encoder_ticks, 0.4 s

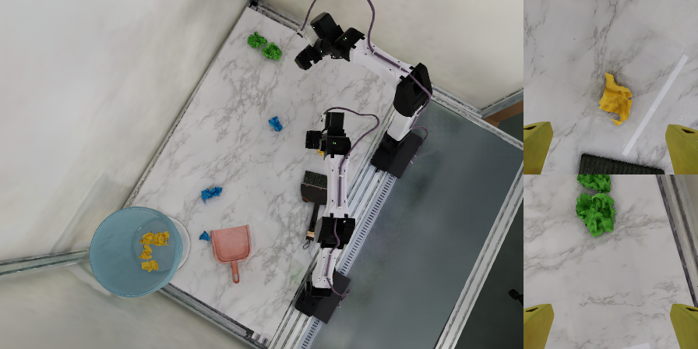R joints -14 104 86 -41 -2 -6, 444 -418 149, 48 -12 -87, -24 -97 0, 88. L joints -63 135 127 -65 -1 0, 237 -171 108, 15 -27 -95, -89 -45 -1, 81. Camera 282 197 1344, 7 -12 -99, -87 -49 0
1886,3233,3029,1580,2028,1983,88,1334,3578,3495,1313,2032,2044,81

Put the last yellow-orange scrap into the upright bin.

1886,3233,3029,1580,2028,1983,89,1333,3605,3505,1274,2037,2047,80
